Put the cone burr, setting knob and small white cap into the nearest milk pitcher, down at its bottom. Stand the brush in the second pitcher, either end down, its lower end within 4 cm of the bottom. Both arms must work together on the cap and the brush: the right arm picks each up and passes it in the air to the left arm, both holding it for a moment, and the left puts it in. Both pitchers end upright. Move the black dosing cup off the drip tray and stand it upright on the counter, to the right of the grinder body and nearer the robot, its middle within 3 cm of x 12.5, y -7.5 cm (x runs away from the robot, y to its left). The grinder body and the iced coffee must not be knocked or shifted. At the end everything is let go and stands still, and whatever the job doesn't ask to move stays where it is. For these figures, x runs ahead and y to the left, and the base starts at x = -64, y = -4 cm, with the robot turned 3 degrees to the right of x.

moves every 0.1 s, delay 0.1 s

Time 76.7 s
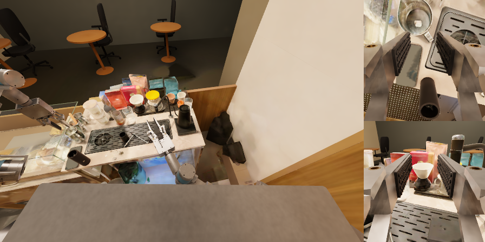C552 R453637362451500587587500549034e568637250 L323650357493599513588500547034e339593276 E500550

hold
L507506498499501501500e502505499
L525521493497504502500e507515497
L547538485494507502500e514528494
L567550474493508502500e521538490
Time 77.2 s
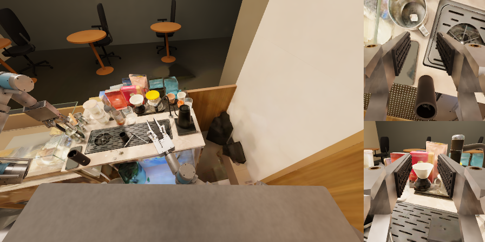C552 R453637362451500587587500549034e568637250 L334658354492599508591504542034e343599274 E500550

L581554464494509501500e526545483
L590553456494510498500e529546478
L589544451496509496500e529541474
L581532452497507494500e527535473
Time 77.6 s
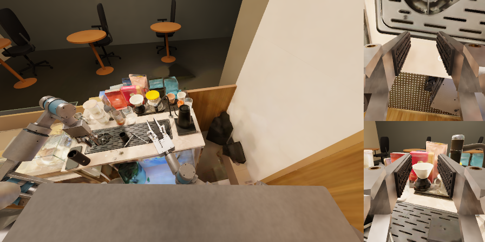C552 R453637362451500587587500549034e568637250 L366677339493600502595506531034e352614268 E500550

L562521459497504494500e522526477
L536510475499502496500e513515485
L513504490e505506493
L502502498
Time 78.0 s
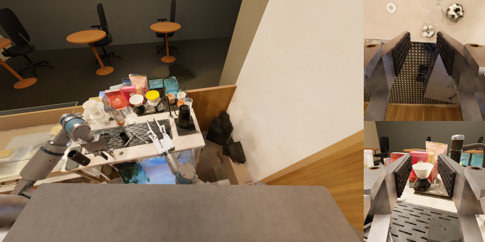C552 R453637362451500587587500549034e568637250 L388685325500600500597500526034e360624260 E500550

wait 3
L501501500
L501503500
L500503501
L501503501
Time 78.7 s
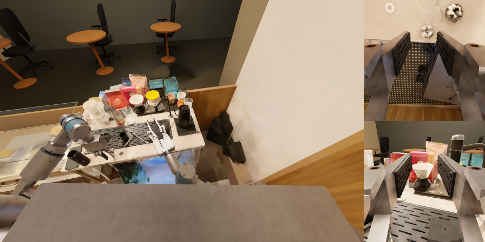C552 R453637362451500587587500549034e568637250 L388685325500600500597500526034e360624260 E500550

L501504500
L501504501
L501504501
L501503501
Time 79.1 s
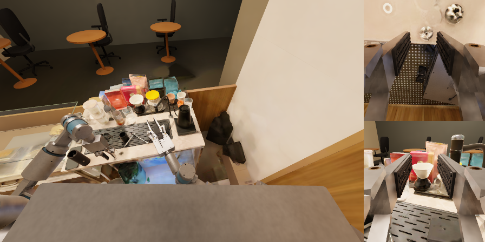C552 R453637362451500587587500549034e568637250 L388687326500600500597500526034e360625260 E500550

L500503500e507504499
L500504500e507505499
L501504501
L501503501
